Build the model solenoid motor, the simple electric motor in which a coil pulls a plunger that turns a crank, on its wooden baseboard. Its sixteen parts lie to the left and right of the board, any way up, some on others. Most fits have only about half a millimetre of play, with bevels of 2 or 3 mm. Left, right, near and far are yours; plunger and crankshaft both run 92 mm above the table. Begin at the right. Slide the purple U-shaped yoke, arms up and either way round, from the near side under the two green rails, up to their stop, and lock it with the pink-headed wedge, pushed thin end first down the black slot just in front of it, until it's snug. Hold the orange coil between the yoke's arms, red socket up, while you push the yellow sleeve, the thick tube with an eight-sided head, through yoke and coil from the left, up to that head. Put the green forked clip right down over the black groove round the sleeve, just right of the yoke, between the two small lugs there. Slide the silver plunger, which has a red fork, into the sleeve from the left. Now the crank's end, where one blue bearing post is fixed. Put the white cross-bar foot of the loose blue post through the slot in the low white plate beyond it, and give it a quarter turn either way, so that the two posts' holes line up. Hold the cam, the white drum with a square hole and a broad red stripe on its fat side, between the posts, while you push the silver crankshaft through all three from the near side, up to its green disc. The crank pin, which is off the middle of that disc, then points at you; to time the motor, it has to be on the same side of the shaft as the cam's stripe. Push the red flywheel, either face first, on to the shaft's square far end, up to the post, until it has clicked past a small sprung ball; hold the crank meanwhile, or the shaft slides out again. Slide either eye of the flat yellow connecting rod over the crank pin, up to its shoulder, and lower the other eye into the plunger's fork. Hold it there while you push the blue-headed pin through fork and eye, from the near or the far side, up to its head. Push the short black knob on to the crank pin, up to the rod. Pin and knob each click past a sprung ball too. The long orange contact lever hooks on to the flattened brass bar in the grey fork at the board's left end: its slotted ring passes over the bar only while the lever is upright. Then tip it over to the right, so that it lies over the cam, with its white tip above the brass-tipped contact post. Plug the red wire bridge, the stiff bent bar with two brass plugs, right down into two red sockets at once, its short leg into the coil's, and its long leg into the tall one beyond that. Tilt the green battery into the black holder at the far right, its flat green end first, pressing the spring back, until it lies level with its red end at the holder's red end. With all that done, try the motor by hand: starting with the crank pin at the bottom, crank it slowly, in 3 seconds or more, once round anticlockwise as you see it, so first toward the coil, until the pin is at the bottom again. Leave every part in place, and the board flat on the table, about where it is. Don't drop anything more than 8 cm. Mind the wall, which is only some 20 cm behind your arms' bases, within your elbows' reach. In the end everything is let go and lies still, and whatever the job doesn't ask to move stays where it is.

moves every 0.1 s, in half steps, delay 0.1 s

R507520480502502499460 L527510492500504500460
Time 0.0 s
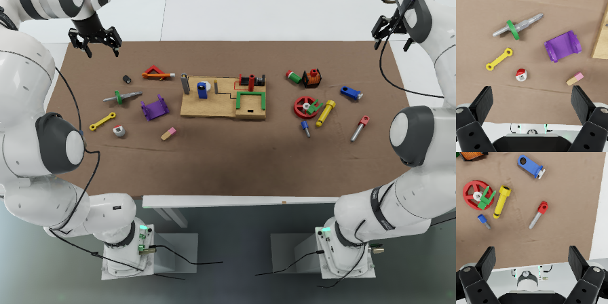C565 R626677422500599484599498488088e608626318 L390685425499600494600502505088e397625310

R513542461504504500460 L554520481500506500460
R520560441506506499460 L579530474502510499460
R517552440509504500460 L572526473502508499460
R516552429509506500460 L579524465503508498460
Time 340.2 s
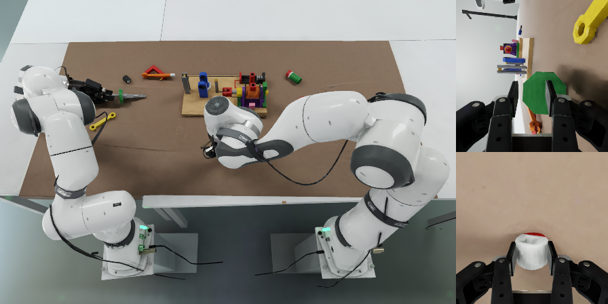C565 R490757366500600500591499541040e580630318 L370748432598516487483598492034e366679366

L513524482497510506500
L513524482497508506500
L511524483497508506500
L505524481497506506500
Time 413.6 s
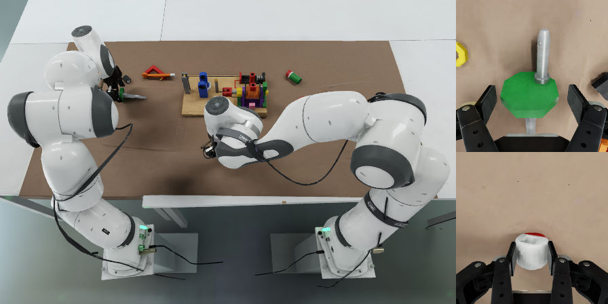C565 R490757366500600500591500541040e580630318 L377755439502600500497500600074e405635337

L501498497500500500460
L502498499500500500460
L502498499500500500460
L502498499500500500460
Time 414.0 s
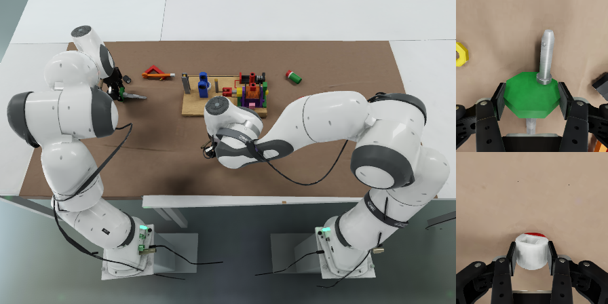C565 R490757366500600500591500541040e580630318 L376755439503600500497500600061e405635337

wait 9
R497472504498502501490
R496444509499502503490
R490424531498508508490
R483408551497512511490
R478402567494514515490
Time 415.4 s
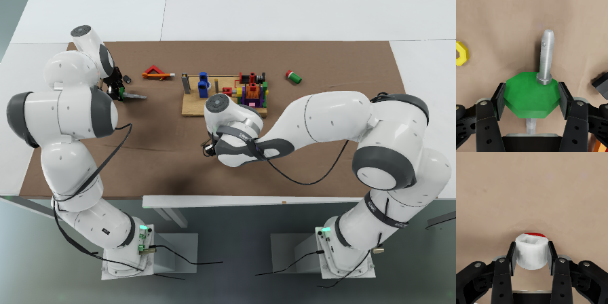C565 R489754368499600501592500539040e581630318 L377755439503600500497500600061e405635336

R481420556495510512490
R479428560493508513490
R473434563493506513490
R468430570492508514490
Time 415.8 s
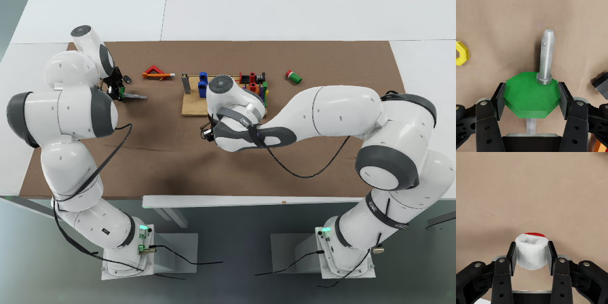C565 R488744377495600502595505532040e583629317 L377755439503600500497500600061e405635336

R471442559493506513490
R465446565492504514490
R461452570492504514490
R457450579490506515490
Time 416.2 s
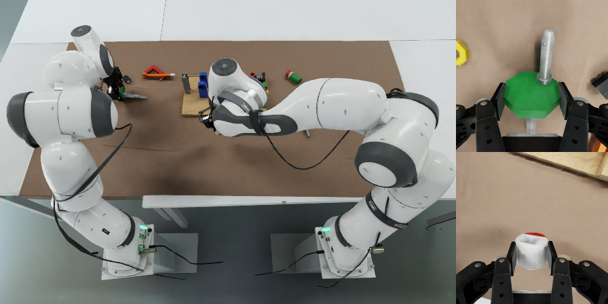C565 R486736386490599502596509527040e583629319 L377755439503600500497500600061e405635336

R460458568491504512490
R459458573491504512490
R458458576489504513490
R454454585490504515490
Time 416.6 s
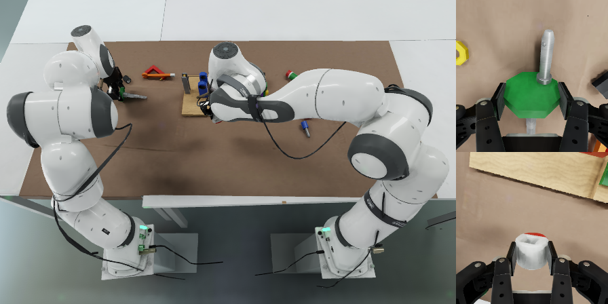C565 R483731396486599502597513522040e582631323 L377755439503600500497500600061e405635336

R460460573492502514490
R458460576492504514490
R457460579490504515490
R455456587491506517490
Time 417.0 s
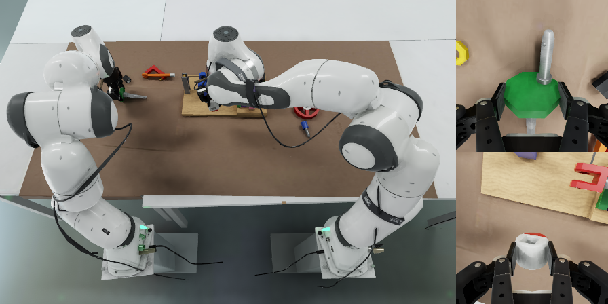C565 R480727407483598502597517518040e580634329 L377755439503600500497500600061e405635336

R461462574490504515490
R460466580490504515490
R457466583491506517490
R454464594492506518490
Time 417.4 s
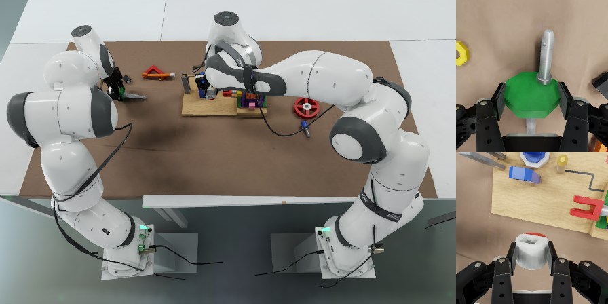C565 R477723417479598502597521513040e577639335 L377755438503600500497500600061e405635336

R460468577493506516490
R461472581492508518490
R458476585490510519490
R458476590491512521490
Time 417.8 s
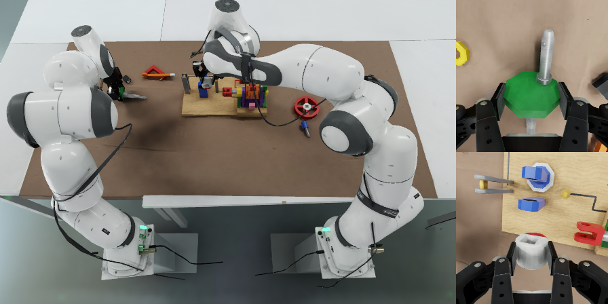C565 R473721429474597502596526509040e574645342 L377755438503600500497500600061e405635336

R458488592489514522490
R458502592490516524490
R465522568490512519490 L503476498499496498490
R472536545493508516490 L509450495500492496490
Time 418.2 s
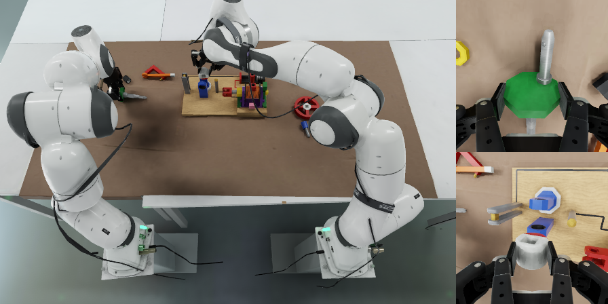C565 R470722440468595502595532502040e571653349 L377755438502600500497500600061e405635336

R478536526493506513490 L527438487496480489490
R479530516495504512490 L544432480492468482490
R484510511497502511490 L561438473487460477490
R486494508497502511490 L573444471486456476490
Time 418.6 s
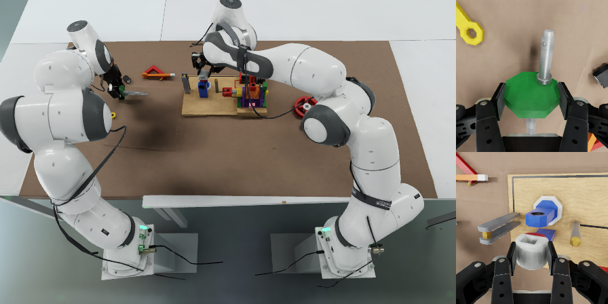C565 R468729444466594502594534499040e569658352 L381748436508600498486503599061e403632332

R490492506496502509490 L582452470488456475490
R490492506496502509490 L589458471490456474490
R490492506496502509490 L577470478494466476490
R490492506496502509490 L578474472494468476490
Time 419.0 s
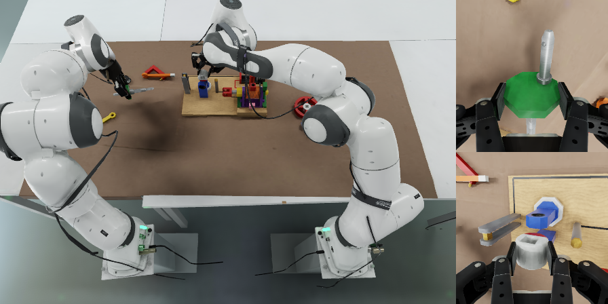C565 R468730444466594502594534499040e569658353 L391741431517598494465512593061e400630326

R490492508498500508490 L583474468493466474490
R494492506499500507490 L579474470494468476490
R493492504 L587472467494468476490
R494492501 L593470466494466473490
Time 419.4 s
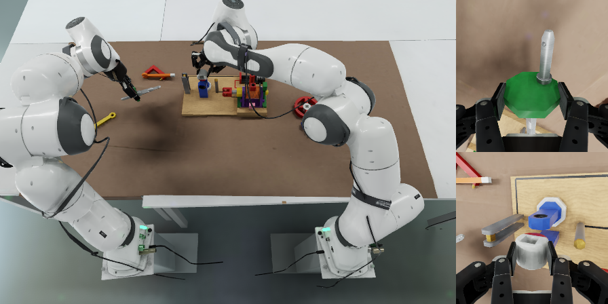C565 R467729445463593501593537497040e570658353 L401739426526596493452519586061e398628321

R497496499 L591470470495468475490
L594472468495466475490
L595472470495464475490
L593474473498466476490
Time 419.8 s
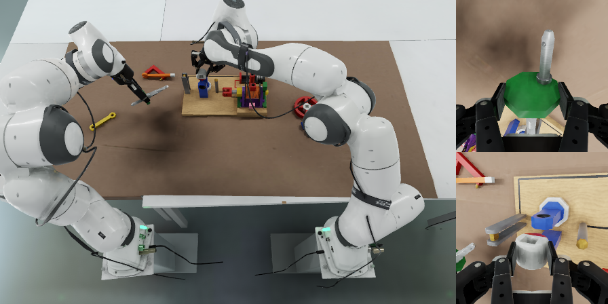C565 R467729445462592501592538497040e570658353 L412736420535593493442528576061e394626315

L595474472498464476490
L597474473497462474490
L591476474498464476490
L593476473495464475490
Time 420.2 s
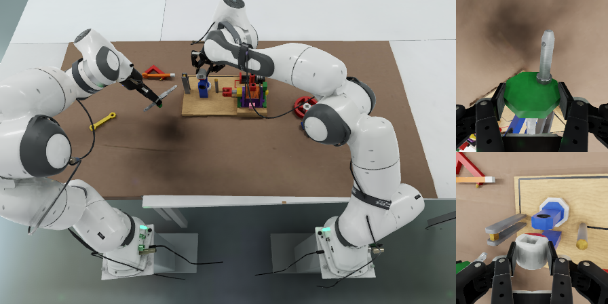C565 R467729445462592501592538498040e570658353 L425735415543590496432536565061e390625309

L595476472495462475490
L584478478496464477490
L587478479496462477490
L590480480495460475490
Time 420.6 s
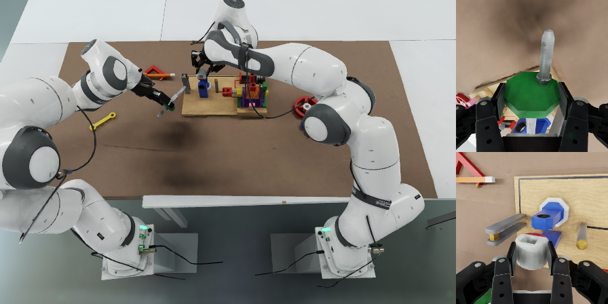C565 R467729445462592501592538498040e570658353 L436734410550586499427543553061e387624304

L576480485496464477490
L578484484495462475490
L581484485493456474490e500498475
L562486493496464480490e503498480
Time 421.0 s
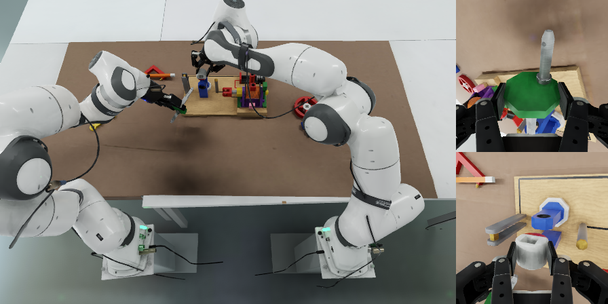C565 R467729445462592501592538498040e570658353 L450733405559581506424553536061e385624300

L561490494496462480490
L559490499495458478490
L560496505493452474490
L560502505490452474490
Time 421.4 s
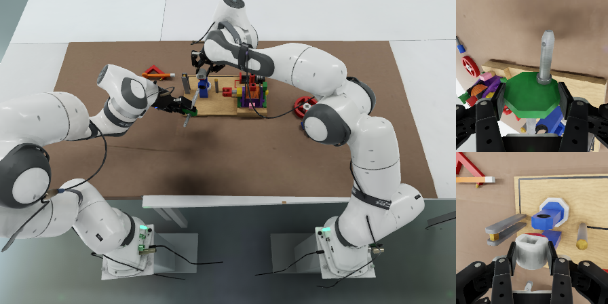C565 R467729445462592501592538498040e570658353 L460733402565575513424562520061e386624299

L543502508492462482490
L525508520496474489490
L511514533501482493490
L506518540502484495490
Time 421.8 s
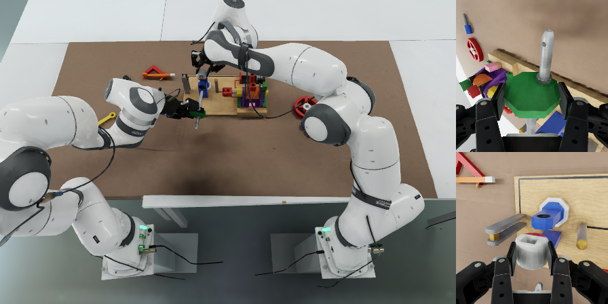C565 R467729445462592501592538498040e570658353 L467734400568570520428569505061e386624299

L503524542503488498490
L502528545503492501490
L502526549504494503490
L504522553505494502490
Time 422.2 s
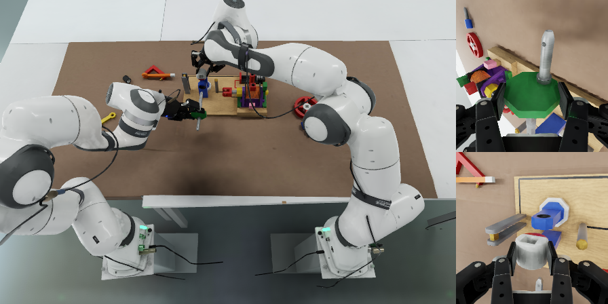C565 R467729445462592501592538498040e570658353 L467736401569569522430571501061e388624301

L505520554505496502490
L506518552504496500490
L506514547504496500490
L506510544506496499490
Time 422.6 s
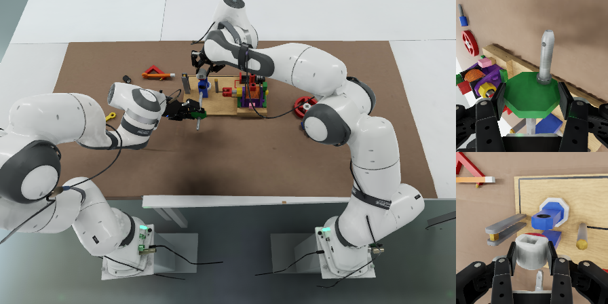C565 R467729445462592501592538498040e570658353 L467739403569569522429570500061e390624303

L507506542506496499490
L508504539506498499490
L507504537
L505504538
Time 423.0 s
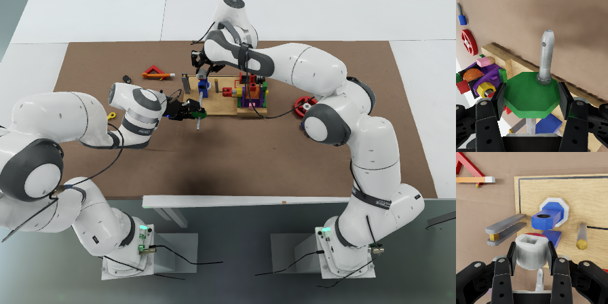C565 R467729445462592501592538498040e570658353 L467739403569569523429571500061e391624304

L505506534
L504508523
L502508512
L502506503
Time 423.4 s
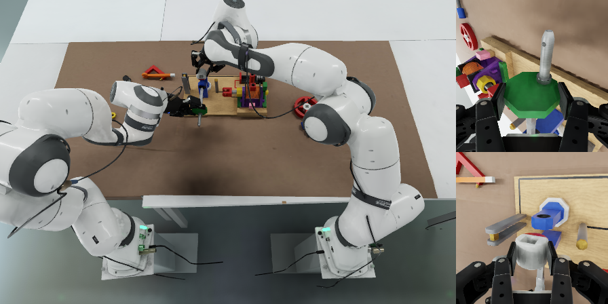C565 R467729445462592501592538498040e570658353 L468739408569568525429571501061e394624306

hold
L499496494
L497494495
L497494495
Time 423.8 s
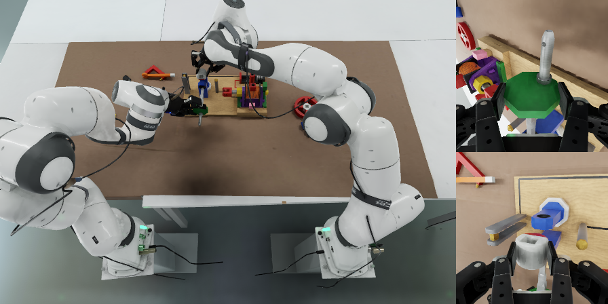C565 R467729445462592501592538498040e570658353 L468740409568569525429570501061e395624308

L499494494
L499494494
L499494494
L499494494
L499494494
L499494494
L499494494
L499496494
L499498494
L497500495
L498500497
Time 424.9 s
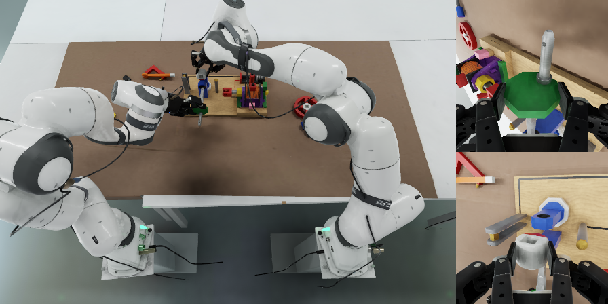C565 R467729445462592501592538498040e570658353 L468740408569568525429571501061e395624307

hold
hold
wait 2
R500502500e495502498
R503506498498500497490e483502491
